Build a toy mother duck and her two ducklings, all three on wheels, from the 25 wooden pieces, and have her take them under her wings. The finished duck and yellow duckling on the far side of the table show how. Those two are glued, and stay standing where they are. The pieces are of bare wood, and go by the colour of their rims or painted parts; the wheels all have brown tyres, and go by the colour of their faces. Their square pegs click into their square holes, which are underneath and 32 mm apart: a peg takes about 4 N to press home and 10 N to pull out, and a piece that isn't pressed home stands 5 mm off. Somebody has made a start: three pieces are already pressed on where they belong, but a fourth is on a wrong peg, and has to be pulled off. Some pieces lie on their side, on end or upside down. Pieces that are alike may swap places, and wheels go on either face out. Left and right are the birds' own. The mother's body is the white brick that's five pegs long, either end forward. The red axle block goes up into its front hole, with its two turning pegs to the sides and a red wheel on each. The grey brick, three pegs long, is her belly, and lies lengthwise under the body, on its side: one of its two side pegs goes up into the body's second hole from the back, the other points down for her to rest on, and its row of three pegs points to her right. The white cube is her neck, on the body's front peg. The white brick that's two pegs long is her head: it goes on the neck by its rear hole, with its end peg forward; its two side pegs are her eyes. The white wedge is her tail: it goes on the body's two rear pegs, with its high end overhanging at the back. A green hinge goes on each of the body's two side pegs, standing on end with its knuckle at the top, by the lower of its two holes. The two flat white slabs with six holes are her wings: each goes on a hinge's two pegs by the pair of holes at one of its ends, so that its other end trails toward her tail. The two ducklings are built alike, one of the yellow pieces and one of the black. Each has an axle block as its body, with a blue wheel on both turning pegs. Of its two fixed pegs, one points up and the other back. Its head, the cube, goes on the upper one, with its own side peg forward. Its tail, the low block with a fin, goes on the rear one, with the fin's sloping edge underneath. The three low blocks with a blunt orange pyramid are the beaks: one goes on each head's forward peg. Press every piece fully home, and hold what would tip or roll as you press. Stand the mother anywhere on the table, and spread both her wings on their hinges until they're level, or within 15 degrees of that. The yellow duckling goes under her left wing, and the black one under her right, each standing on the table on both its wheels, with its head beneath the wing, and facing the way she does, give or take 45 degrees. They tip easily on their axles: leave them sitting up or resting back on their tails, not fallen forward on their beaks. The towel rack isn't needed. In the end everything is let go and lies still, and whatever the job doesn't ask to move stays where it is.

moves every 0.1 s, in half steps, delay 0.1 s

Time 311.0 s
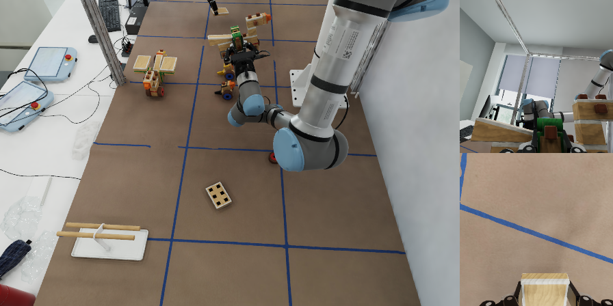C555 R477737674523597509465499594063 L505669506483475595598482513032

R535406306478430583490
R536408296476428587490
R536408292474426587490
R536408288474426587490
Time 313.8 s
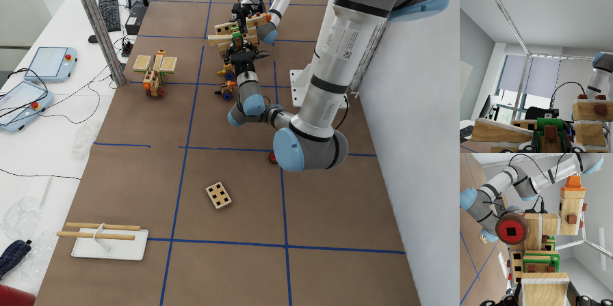C555 R503677529472491405480403515063 L505669506483475595598482513032

R502500494
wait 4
R502504494498500498490
R502504490496498496490
R502504490
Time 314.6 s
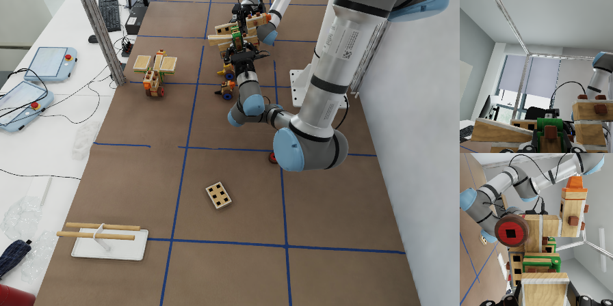C555 R503677528472490404480403516063 L505669506483475595598482513032

R502502490
R502500492
R502498492
R500498494
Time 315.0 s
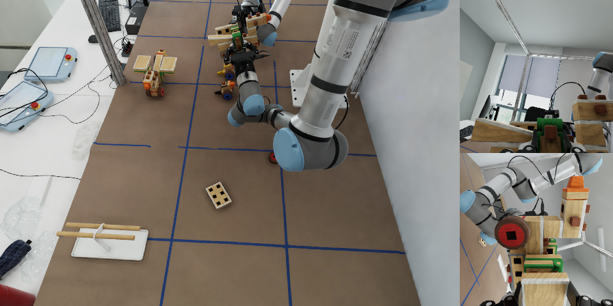C555 R503677527473489404479404517063 L505669506483475595598482513032

R500498494
R500498492
R502498490
R502496490
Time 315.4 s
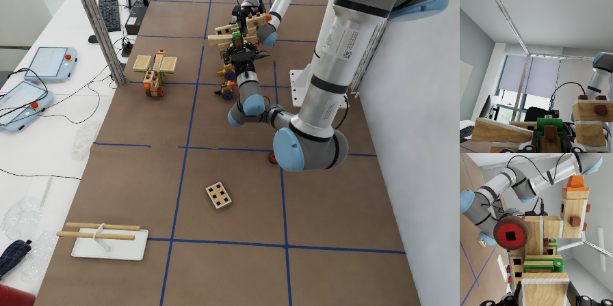C555 R503677526473489404479404517063 L505669505483475595598482513032

R502496490
R502498490
R502496490
R501496488
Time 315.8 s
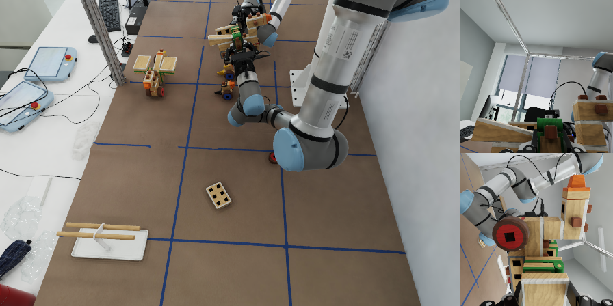C555 R503677525473489404479404517063 L505669506483475595598482513032

R501496488
R502496490
R502496492
R502498494
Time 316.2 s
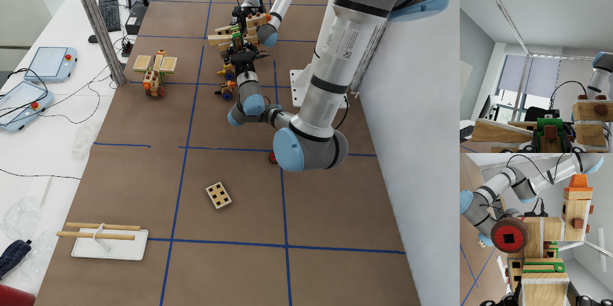C555 R503677524473489404479404517063 L505669506483475595598482513032

R502498496
R502498496
R502498496
R500500500
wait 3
R500500500504500500490
R500498500508498502490
R500498502516496503490
R500496504526494505490
R498496508536492506490
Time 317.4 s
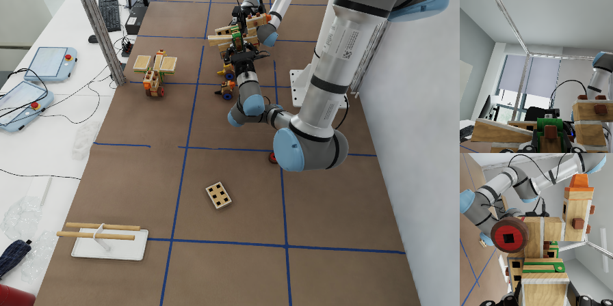C555 R503677524473492404479403514063 L505669505483475595598482513032

R498494510546492508490
R499494512554490507490
R499492512558490507490
R499490514561488509490
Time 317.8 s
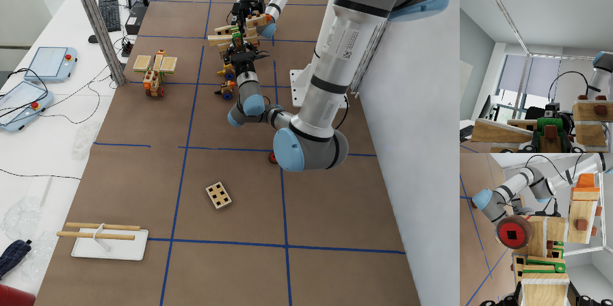C555 R503676524476508403482402496063 L505669505483475595598482513032

R497490514561488509490
R497488514561488509490
R497486514561488509490
R497486514563488509490
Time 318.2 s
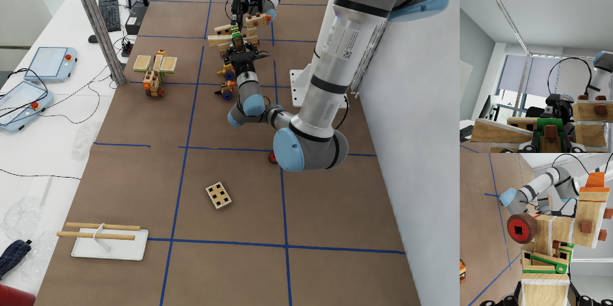C555 R503676526480532407486406470063 L505669505483475595598482513032

R499484512563488509490
R499484512563488509490
R498482510561488509490
R498480510561488509490
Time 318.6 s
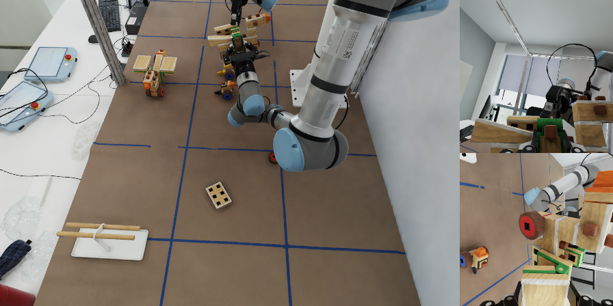C555 R502675527483555418492416446063 L505669505483475595598482513032

R498480508561488509490
R498480506561488509490
R498478506561486509490
R498478504561486509490
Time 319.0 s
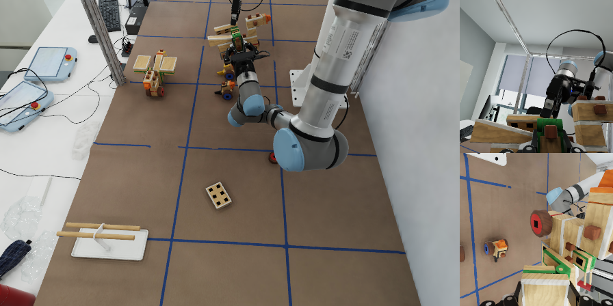C555 R502673528484573434498433426063 L505669505483475595598482513032

R498478504561486509490
R498478502561488509490
R500478502561488509490
R500480502557488509490
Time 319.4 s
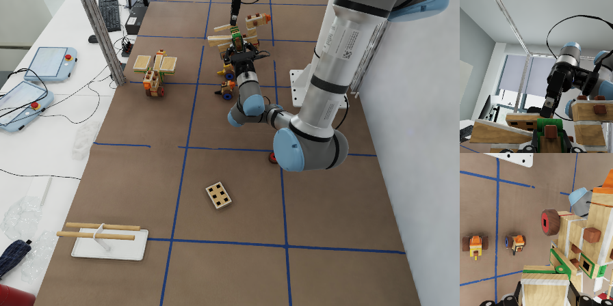C555 R501671528484587454504454411063 L505669505483475595598482513032

R500482500552488507490
R502484500542490506490
R502488500532492504490
R502490500522496503490
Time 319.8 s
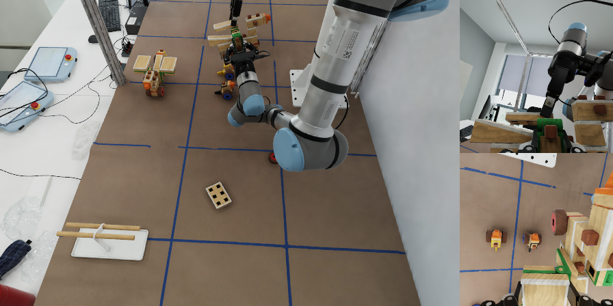C555 R501670528483595474509475404063 L505669505483475595598482513032

R502494500512498503490
R500496498506498502490
hold
hold
